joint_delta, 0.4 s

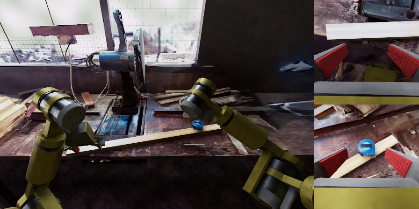R joints -35 104 -143 78 2 -109 -112, 658 -207 101, 57 -19 -80, -31 -95 0, 81. L joints -128 -106 126 -113 10 138 -41, 502 293 64, 37 7 -93, 18 -98 0, 83. Torso joints 107. Base. Camera 53 1 568, 85 0 -52, 0 -100 0

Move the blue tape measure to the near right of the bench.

R498495500476500532496502 B500500500
